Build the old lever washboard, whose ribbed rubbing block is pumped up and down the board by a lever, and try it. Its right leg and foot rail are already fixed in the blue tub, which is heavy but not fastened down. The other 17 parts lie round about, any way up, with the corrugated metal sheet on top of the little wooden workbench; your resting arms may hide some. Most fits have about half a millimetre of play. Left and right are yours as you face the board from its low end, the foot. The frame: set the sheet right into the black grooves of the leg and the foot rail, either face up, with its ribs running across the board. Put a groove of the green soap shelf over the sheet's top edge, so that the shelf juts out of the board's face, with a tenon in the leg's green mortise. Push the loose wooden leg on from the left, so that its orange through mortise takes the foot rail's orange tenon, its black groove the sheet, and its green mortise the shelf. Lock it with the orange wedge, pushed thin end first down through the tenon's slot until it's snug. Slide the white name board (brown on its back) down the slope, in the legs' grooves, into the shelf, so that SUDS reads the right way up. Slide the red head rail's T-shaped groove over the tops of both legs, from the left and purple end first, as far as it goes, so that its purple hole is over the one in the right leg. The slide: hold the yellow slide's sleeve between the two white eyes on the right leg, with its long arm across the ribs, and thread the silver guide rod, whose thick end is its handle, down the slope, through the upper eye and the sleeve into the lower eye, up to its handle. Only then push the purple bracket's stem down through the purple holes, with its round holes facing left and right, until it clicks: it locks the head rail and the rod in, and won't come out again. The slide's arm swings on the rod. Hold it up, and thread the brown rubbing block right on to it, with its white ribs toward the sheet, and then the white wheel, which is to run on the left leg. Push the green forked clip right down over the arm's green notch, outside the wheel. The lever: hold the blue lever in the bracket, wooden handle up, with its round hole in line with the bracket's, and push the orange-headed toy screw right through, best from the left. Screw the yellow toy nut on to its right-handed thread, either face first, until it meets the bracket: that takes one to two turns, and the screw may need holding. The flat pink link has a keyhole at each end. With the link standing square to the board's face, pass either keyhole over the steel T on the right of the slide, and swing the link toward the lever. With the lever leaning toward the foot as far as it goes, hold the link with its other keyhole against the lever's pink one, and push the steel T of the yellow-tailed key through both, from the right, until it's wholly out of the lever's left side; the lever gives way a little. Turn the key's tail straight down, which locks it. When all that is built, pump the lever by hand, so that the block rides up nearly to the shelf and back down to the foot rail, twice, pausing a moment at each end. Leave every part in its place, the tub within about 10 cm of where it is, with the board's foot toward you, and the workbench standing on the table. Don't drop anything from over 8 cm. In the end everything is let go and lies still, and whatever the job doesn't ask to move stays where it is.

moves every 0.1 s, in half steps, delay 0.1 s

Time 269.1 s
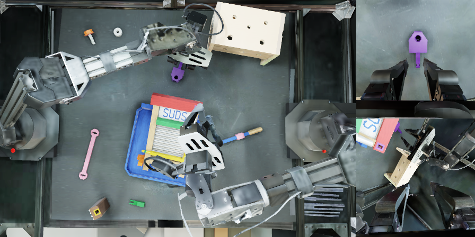C587 R517642263502559581454429553040 L505699305500600498405500533025

R503492513505496497500 L499500507
R501498508505498497500
R499502504
R497504503
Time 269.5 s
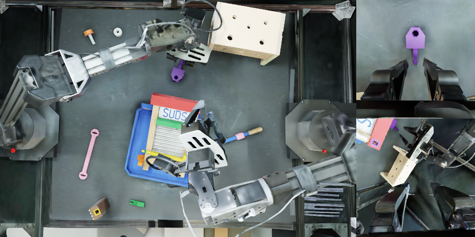C587 R517640265501558582452428551040 L505699306500600498405500532025

R499504502
R499504502
R499504502
R499506502
R499506502
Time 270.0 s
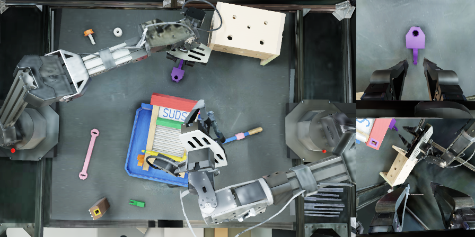C587 R517640265501557582452428551040 L505699306500600498405500532025

R498506499
R498506499
R498504499
R498504499
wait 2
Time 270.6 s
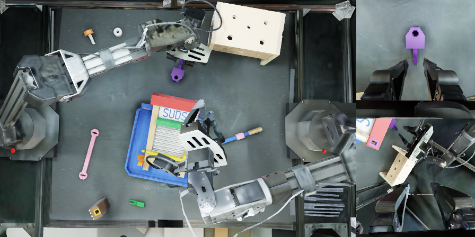C587 R517641265502557582452428550040 L505699306500600498405500532025

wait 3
L501522498
L501540498
L498550499
L497548497
L495532496
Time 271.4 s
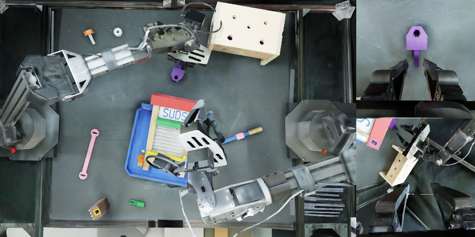C587 R517641265502557582452428550040 L506705306501600499405501532025

L495526496
L495526496
L495526496
L494524495
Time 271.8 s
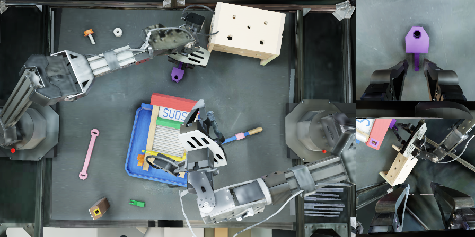C587 R517641265502557582452428550040 L506708307501600499405501532025

L493524496
L495524496
L494524495
L495516496
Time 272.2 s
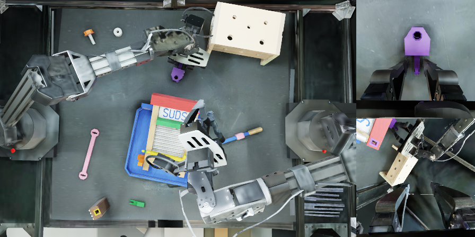C587 R517641265502557582452428550040 L506711306501600499405501532025

L494510495
L494506495
L494506495
L495506496
L494506495
L495504496
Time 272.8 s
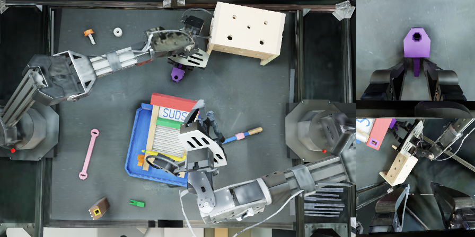C587 R517641265502557582452428550040 L506712306500600498405501532025

L497502500
hold
hold
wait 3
L500500500501500498475
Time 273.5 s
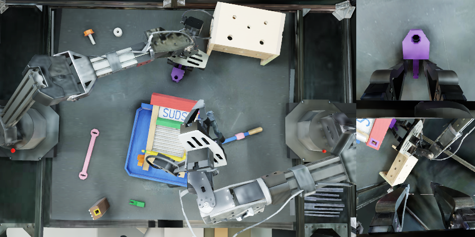C587 R517641265502557582452428550040 L505712306500600498405500532025

L500500500501500498475
L500500500501500498487
L501498498500500500492
L503498500500500500492
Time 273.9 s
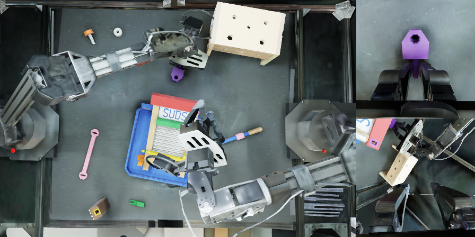C587 R517641265502557582452428550040 L505712306500600499405500532009

L501500498500500500492
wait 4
R470500502 L496472499
R439500502 L490446497498498499492
R441496503 L490438497
R440492507 L484420495494496492492
R437490508 L472416490490494490492
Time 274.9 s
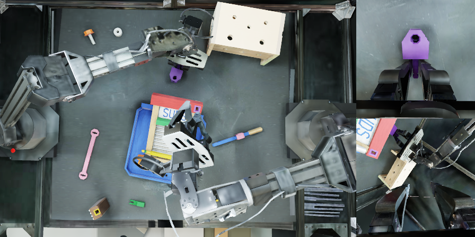C587 R507641265502557582450429550040 L503706304499600496405500532009

R437492505 L467414493490492490492
R461492507 L461414494489490488492
R485490506 L456414490485488487492
R498490506 L456414487483486486492
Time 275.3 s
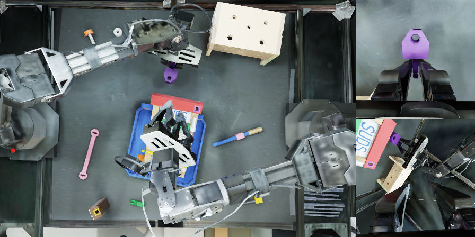C587 R500642265502556583451429550040 L498694301505599489404507527009

R499490504 L468436495488490490492
R499490504 L472436490486490489492
R499490504 L471430482482488488492
R502492504 L468418479479486485492
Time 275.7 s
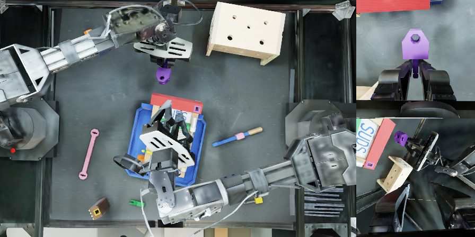C587 R499641265502557582451429550040 L493684298511597480403515519009

R502494504 L471414479477484484492
R502494501 L476414475474480481492
L485430477479482485492
L496430473476482483492
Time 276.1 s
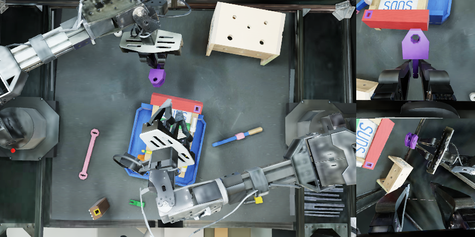C587 R499641265502557582451429550040 L489671293522592469404526508009

L505428468470480480492
L518430466468478479492
L525440469470478480492
L526456475477484484492
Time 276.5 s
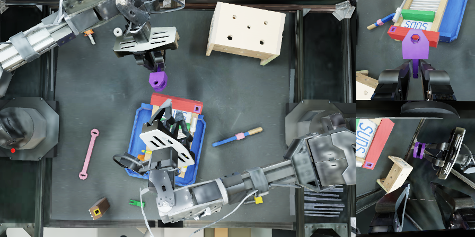C587 R499641265502557582451429550040 L492661287535583457407535491009

L526468480482486488492
L525476485485488490492
L523482488486490491492
L522484489489494491492
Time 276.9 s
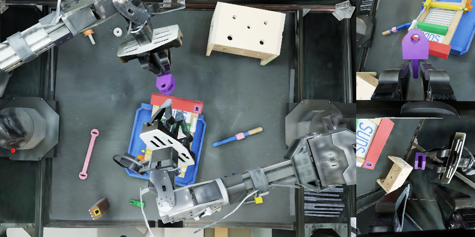C587 R500641265502557582452428550040 L497657285543577453410539482009

L519488490491494492492
L518490491491494495492
L518494491491494495492
L518494491491496495492
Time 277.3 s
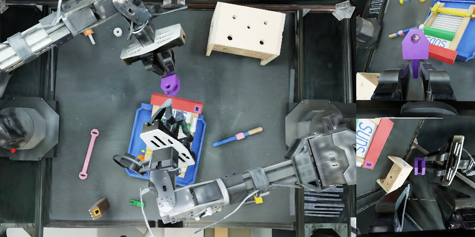C587 R500640265502557582452428550040 L499655283547573451412542477009

L515496491493496496492
L509500495494498498492
L508502496
L506502499
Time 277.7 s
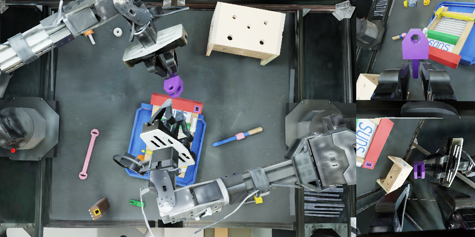C587 R500640265502557582452428550040 L501654282549572450413543476010

L506504499
L504502498
L504502498
hold
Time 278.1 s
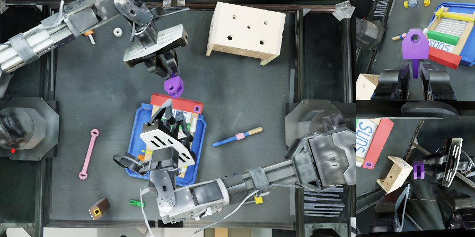C587 R500640265502557582452428550040 L501654282549571450413543475009

hold
hold
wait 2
R499514517
R498522534500500503500
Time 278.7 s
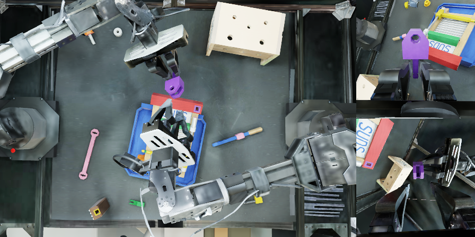C587 R499641265501557582451428550040 L501655282549571450413542475009

R501522537
R504522537
R506522531
R504522527
